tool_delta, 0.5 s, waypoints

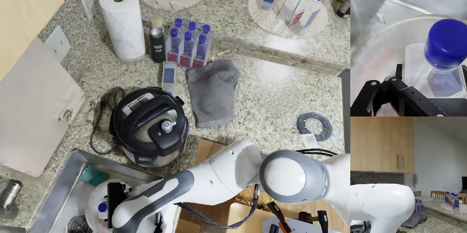R -251 913 70, -75 65 -11, -15 0 99, 77. Camera 1014, 1 89 45, 100 -1 0

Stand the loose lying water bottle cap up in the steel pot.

R518496454500500499500
